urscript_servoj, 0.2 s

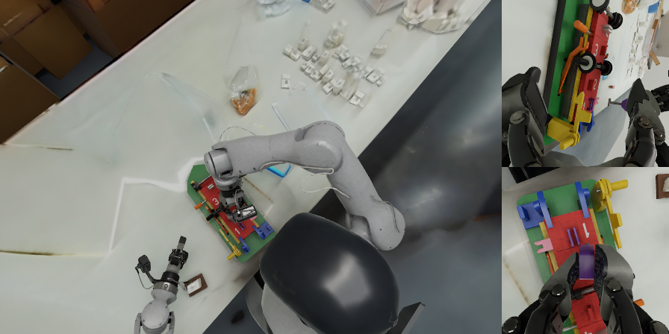R joints 44 -87 -59 -81 -70 -41 -66, 330 -4 209, -52 37 -77, 41 90 15, 15. L joints -38 -11 59 -117 -63 -7 -16, 405 198 177, 49 -73 -49, 13 -49 86, 79. Camera 209 44 1186, 20 -22 -95, -74 -68 0
servoj([0.7714, -1.5130, -1.0226, -1.4192, -1.2186, -0.7231, -1.1441]) # right
rq_move(224) # right
servoj([-0.6595, -0.1931, 1.0383, -2.0371, -1.0941, -0.1231, -0.2737]) # left
rq_move(88) # left

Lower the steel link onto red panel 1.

servoj([0.8266, -1.6510, -0.9925, -1.4397, -1.3429, -0.7345, -1.1720]) # right
rq_move(255) # right
rq_move(87) # left
